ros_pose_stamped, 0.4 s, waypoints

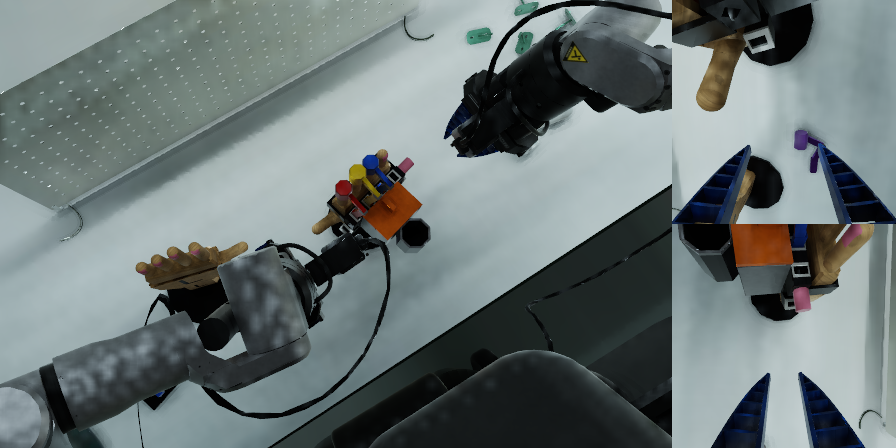R 353 -305 156, 12 44 -89, 98 11 18, 28. L 313 3 114, 18 -18 -97, -98 -6 -17, 67. Camera 189 9 1055, 17 -10 -98, -53 -85 0
right_pose: {position: {x: 0.3532, y: -0.3046, z: 0.1557}, orientation: {x: -0.633, y: -0.739, z: -0.208, w: 0.100}}
right_gripper: {position: 0.0284}
left_pose: {position: {x: 0.3132, y: 0.0030, z: 0.1137}, orientation: {x: 0.716, y: -0.687, z: 0.126, w: 0.003}}
left_gripper: {position: 0.0668}

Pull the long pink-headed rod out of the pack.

right_pose: {position: {x: 0.3625, y: -0.2423, z: 0.1860}, orientation: {x: -0.562, y: -0.764, z: -0.262, w: 0.178}}
right_gripper: {position: 0.0283}
left_pose: {position: {x: 0.3464, y: -0.0610, z: 0.1672}, orientation: {x: 0.731, y: -0.602, z: 0.269, w: 0.174}}
left_gripper: {position: 0.0676}
